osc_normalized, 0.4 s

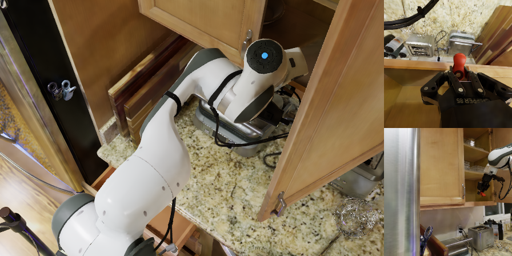R 576 -106 581, 50 4 -87, 2 100 5, 33. Camera -134 -256 1480, 47 25 -85, 48 -88 0

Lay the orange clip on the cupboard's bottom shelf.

[0.036, -0.121, 0.049, -0.041, -0.011, -0.094, 0.99]
